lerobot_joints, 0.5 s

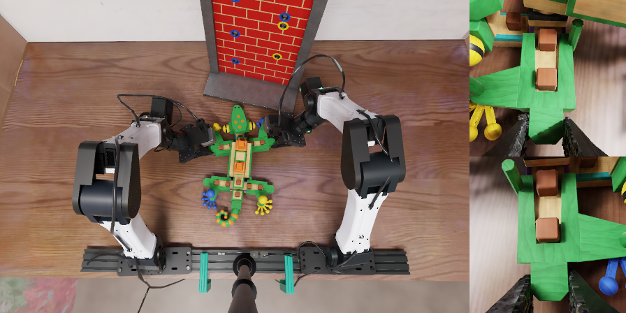R joints 8 121 79 -51 -39 -90, 350 -95 30, -14 61 -78, 99 14 -6, 22. L joints -5 108 57 -30 46 74, 325 109 38, 7 -71 -70, -99 -13 3, 21. Camera 0 21 873, 34 1 -94, 0 -100 -1
{"right_j1.pos": 8.5, "right_j2.pos": 121.4, "right_j3.pos": 79.5, "right_j4.pos": -51.0, "right_j5.pos": -39.4, "right_j6.pos": -90.4, "right_grip.pos": 24, "left_j1.pos": -4.9, "left_j2.pos": 107.7, "left_j3.pos": 56.8, "left_j4.pos": -30.0, "left_j5.pos": 45.9, "left_j6.pos": 73.5, "left_grip.pos": 23}

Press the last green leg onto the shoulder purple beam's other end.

{"right_j1.pos": 7.2, "right_j2.pos": 122.0, "right_j3.pos": 80.5, "right_j4.pos": -52.0, "right_j5.pos": -35.8, "right_j6.pos": -90.8, "right_grip.pos": 12, "left_j1.pos": -4.1, "left_j2.pos": 107.8, "left_j3.pos": 57.2, "left_j4.pos": -31.4, "left_j5.pos": 42.2, "left_j6.pos": 73.3, "left_grip.pos": 11}
